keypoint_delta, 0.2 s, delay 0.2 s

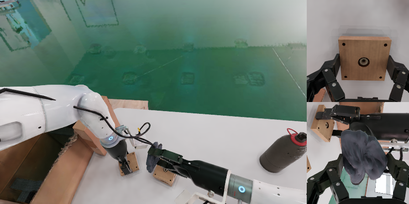R -61 536 217, -87 22 44, -20 -98 10, 73. L -190 683 251, 2 100 0, 31 -1 -95, 79. Camera 712, -9 75 66, 99 12 0

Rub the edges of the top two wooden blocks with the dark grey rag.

R501499500491461505507541497 L493516503485501536506498470
